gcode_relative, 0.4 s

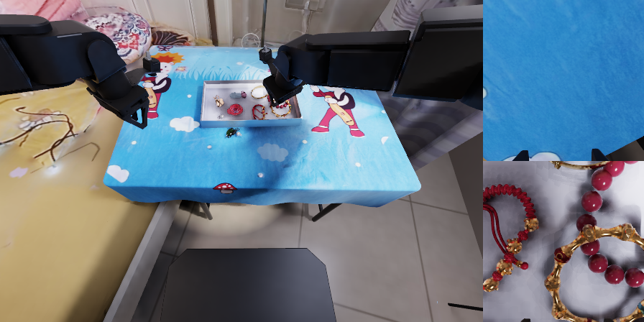R 654 -86 62, 25 4 -97, 54 -84 10, 31. L 523 262 123, 1 0 -100, -57 -82 0, 29. Base. Camera 217 26 469, 50 -1 -87, -1 -100 0

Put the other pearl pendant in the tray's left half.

T1 G91 G1 X-17.3 Y18.6 Z21.8 A-1.9 B3.0 C4.7 S32.5
T2 G91 G1 X0.0 Y0.0 Z0.0 A0.0 B0.0 C0.0 S30.2
